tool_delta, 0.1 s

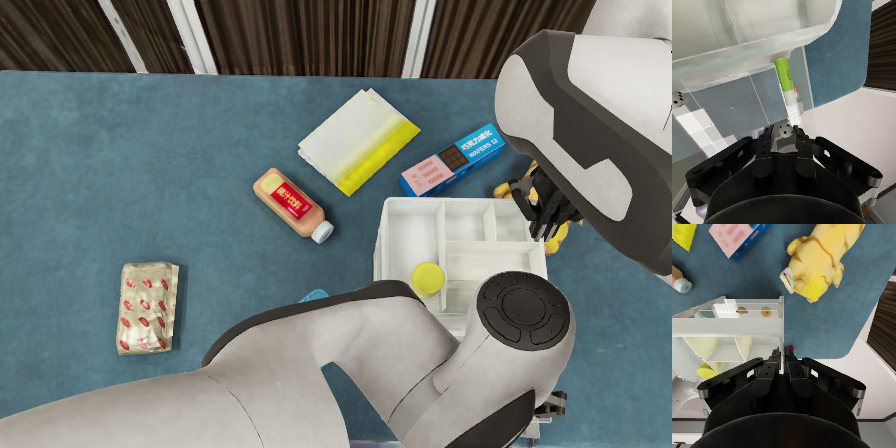R 269 611 237, -1 94 -35, 100 0 -2, 5. L 212 692 23, 22 96 -18, 92 -26 -30, 31. Camera 852, -1 93 37, 100 1 0

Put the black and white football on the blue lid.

R500500500500500500495 L501502504502499499501
